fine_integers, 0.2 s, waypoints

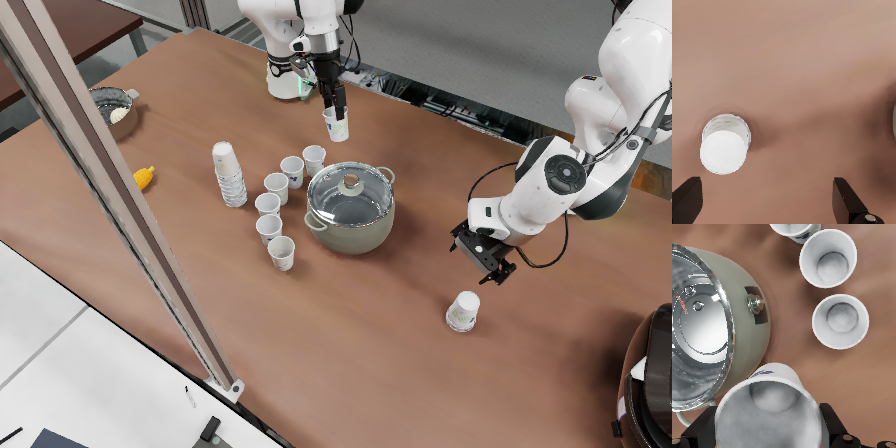R 268 -138 249, 14 24 -96, -51 -81 -28, 72. L 526 376 221, 0 -23 -97, -32 -92 22, 89. Camera 1142 422 1090, -51 -33 -80, -53 85 -1
26816,-13816,24896,-27493,7905,-1034,7217,52618,37620,22079,28681,-4757,570,8931

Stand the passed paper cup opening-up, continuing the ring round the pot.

24935,-14412,21478,-29013,10456,-161,3219,53167,40400,16692,30556,-5173,117,8960
